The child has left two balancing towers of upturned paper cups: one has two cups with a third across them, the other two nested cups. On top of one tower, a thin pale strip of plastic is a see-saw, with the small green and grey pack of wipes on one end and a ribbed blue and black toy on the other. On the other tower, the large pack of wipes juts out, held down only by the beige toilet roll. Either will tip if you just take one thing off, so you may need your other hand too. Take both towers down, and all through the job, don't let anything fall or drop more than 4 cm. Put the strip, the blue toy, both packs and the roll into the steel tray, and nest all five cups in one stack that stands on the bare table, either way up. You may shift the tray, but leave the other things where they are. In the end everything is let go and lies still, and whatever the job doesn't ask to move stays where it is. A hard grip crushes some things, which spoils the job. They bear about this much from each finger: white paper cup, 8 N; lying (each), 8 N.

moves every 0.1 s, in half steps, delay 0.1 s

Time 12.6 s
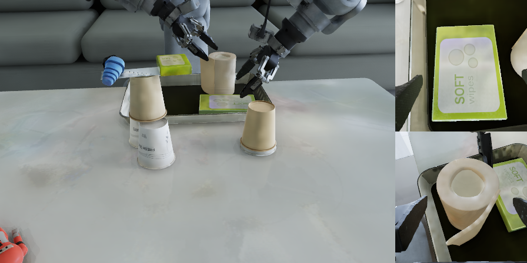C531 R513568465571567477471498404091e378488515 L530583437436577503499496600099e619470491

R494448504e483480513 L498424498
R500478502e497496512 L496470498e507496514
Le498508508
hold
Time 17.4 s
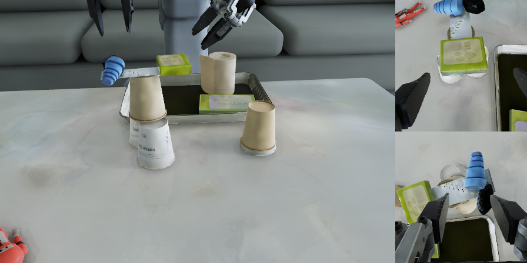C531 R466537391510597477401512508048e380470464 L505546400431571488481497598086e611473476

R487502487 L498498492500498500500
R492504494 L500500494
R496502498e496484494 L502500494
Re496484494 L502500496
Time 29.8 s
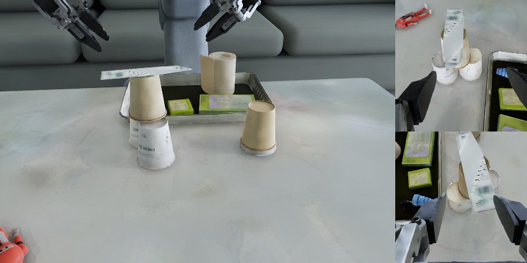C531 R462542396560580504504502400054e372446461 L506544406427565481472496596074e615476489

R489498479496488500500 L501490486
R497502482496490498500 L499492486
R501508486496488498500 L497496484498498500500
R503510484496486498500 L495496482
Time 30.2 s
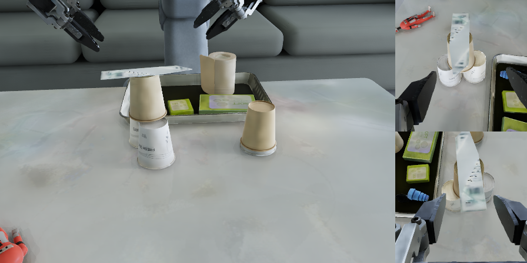C531 R461541393561579508514499401054e376447457 L506543404427565480471497596074e614476488

R503510486496486498500 L495496484
R499508490498492500500 L497498488
R496506496 L500498494
R496504498 L502500496
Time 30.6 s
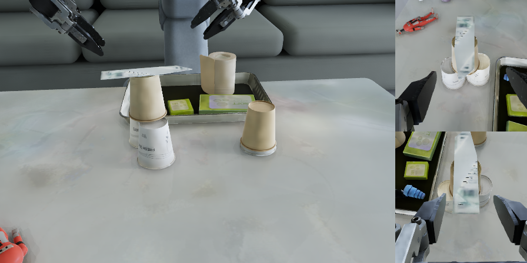C531 R462542391561578511522497402054e379448453 L505543402427565479470497595074e613476486

R498502498
hold
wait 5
R512518505
R525534511
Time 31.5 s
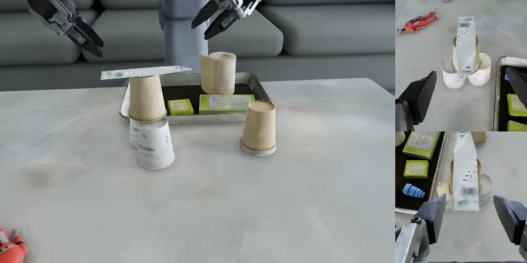C531 R462543391561578511522497402054e379448453 L505542401427565479470497595074e613476486

R533544514
R533544512
R528538509
R522534509
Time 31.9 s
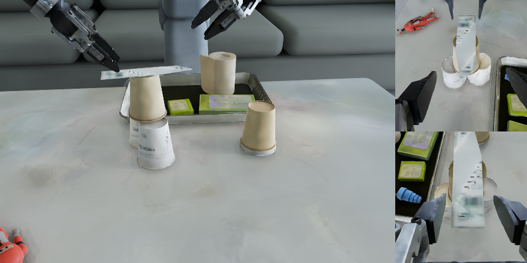C531 R468551393561578511522497402054e382452451 L505542401427565479470497595074e613476486

R516522505
R510514503
R504506500500502500495
R500504498500502500495
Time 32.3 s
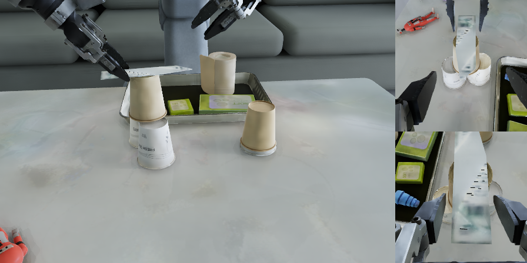C531 R471555394561578511522497402054e384454450 L505543401427565479470497595074e613476486

R500502500500502500494
R500500500500502500494
R500500500500500500494
R500500500500500500494
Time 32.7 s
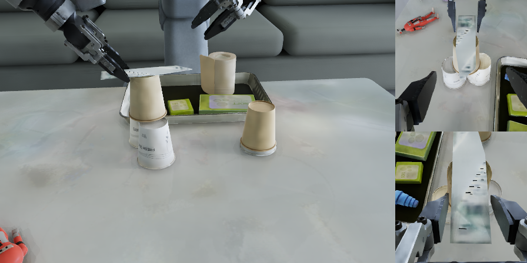C531 R471555393561579511521497402047e384454450 L505542401427565479470497595074e613476486

R500500500500500500494
R500500500500500500494
R500500500500500500494
R500500500500500500494
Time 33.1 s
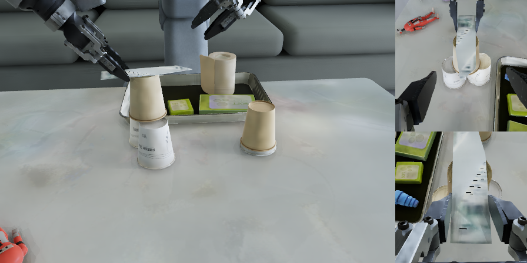C531 R471555393561579511521497402040e384454450 L505543401427565479470497595074e613476486

R500500500500500500494
R500500500500500500494
R500500500500500500495
R500500500500500500507
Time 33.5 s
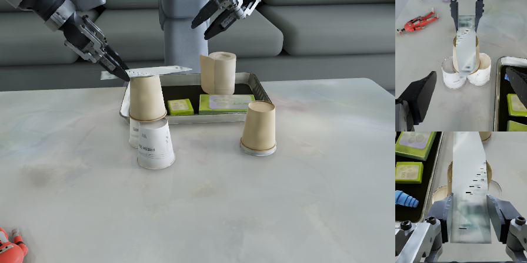C531 R471555393561579511521497402038e384454450 L505543401427565479470497595074e613476486

R500494500
R500490500
R498478500
R494470498
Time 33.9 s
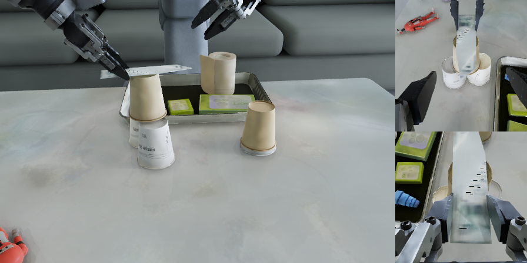C531 R471555394561579511521497402038e384454451 L505543401427565479470497595074e613476486

R480462493e483492513
R470456492e481490517
R480470491
R494488496
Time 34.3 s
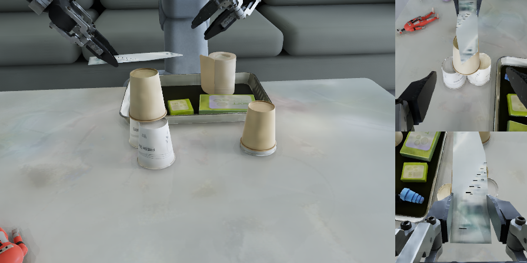C531 R467548393561579511521497402038e381452453 L505543401427565479470497595074e613476486

R504496500
R502496500
R502496498
R502498498
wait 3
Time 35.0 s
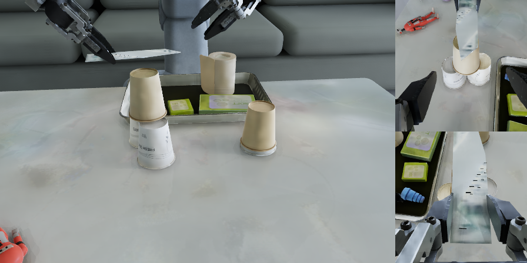C531 R466547393561579511521497402038e380451454 L505543401427565479470497595074e613476486

hold
R504500530 L496502500
R509500560 L492506498
R512502575 L492508498
R514508579 L488514495
R512512581 L482518491500498502500
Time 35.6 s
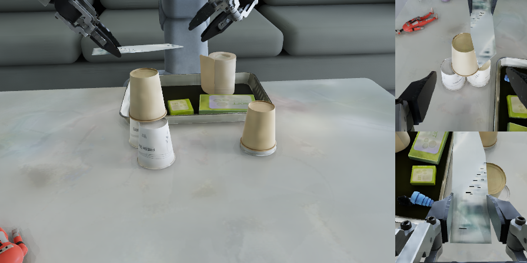C531 R467547402561579510520496402038e375450459 L504544401427565479470497595074e612478485

R512516583 L478518493
R512522581e476512541 L474526491
R512528579e480516539 L465534490
R514530575 L461538490
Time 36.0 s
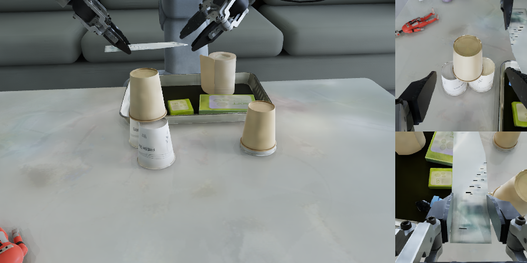C531 R469550416561579510521496402038e370450466 L499548399426564479470497595073e608481483

R514534571 L459538488
R510542572 L459540486
R508546570 L457538486
R507550568 L463536486
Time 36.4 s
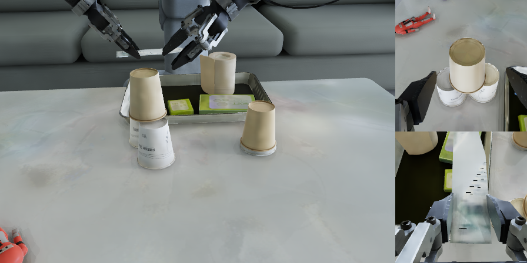C531 R471557428561579510521496402038e368452471 L490555397426564479470497595073e601486479

R509552564 L467532488
R507554564 L471530487
R507552564 L475526489
R509550568e501528520 L480520491
